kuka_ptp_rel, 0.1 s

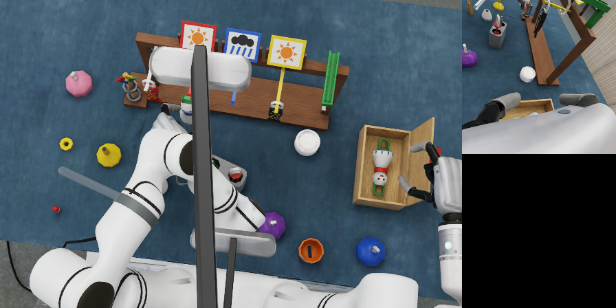R joints -4 -61 10 -111 -92 77 2, 310 -326 237, 44 70 -57, 89 -24 39, 52, tips -3 87 134, -15 130 153, -14 79 81, -30 80 71, -46 83 61. L joints -111 -110 -13 -88 -69 108 -27, 392 130 167, 81 -33 -49, 38 93 0, 45, tips 1 85 130, 20 127 149, 18 80 81, 34 81 71, 54 79 71. Camera -4 -1 1354, 26 3 -97, 11 -99 0

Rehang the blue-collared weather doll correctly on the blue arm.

R: GRIP(57.8)
L: PTP_REL {A1 2.00, A2 5.21, A3 -1.81, A4 -6.91, A5 -0.27, A6 -1.17, A7 -0.73}
L: GRIP(0.0)
